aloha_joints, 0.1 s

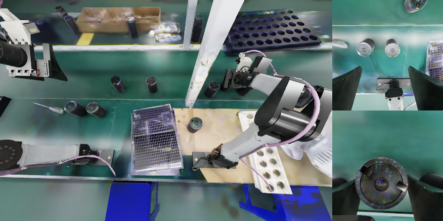R joints -23 109 68 -7 -18 -18, 442 -452 43, 69 4 -72, 4 -100 -1, 76. L joints 11 87 111 -88 5 10, 277 353 297, 45 0 -89, -1 -100 0, 86. Camera 20 -79 618, 37 2 -93, 2 -100 -2
[0.186, 1.512, 1.933, -1.529, 0.084, 0.171, 0.99, -0.399, 1.908, 1.183, -0.129, -0.310, -0.321, 0.87]

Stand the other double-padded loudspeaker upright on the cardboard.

[0.186, 1.512, 1.933, -1.529, 0.084, 0.171, 1.00, -0.397, 1.904, 1.179, -0.127, -0.304, -0.313, 0.68]
